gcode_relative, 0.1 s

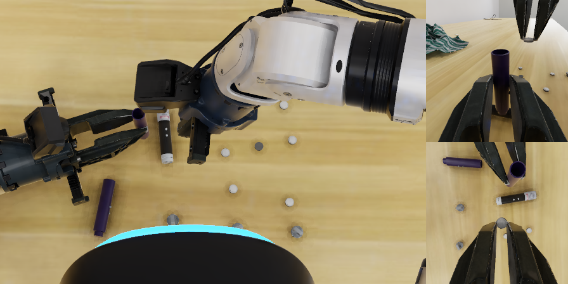R 245 18 103, 0 36 -93, 100 -6 -2, 8. L 257 71 69, 33 -95 0, -95 -33 1, 12. Camera 0 1 842, 30 -1 -95, 1 -100 1

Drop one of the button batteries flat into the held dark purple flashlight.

T1 G91 G1 X0.4 Y3.4 Z-0.4 A0.0 B0.0 C0.0 S2.6
T2 G91 G1 X0.0 Y0.0 Z0.0 A0.0 B0.0 C0.0 S0.0
